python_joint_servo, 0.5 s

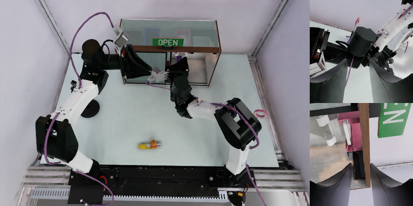R joints 39 107 59 55 39 -91, 461 -99 262, 99 1 10, -10 -7 99, 26. L joints -15 90 75 27 76 -33, 316 51 375, -1 -100 5, -93 3 36, 33. Camera -169 6 955, 51 2 -86, 2 -100 -2
right.servo_j([0.681, 1.862, 1.027, 0.962, 0.679, -1.581])
right.gripper.move(0.026)
left.servo_j([-0.254, 1.569, 1.313, 0.463, 1.331, -0.575])
left.gripper.move(0.033)

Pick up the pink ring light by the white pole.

right.servo_j([0.688, 1.849, 1.006, 0.896, 0.696, -1.585])
right.gripper.move(0.027)
left.gripper.move(0.034)
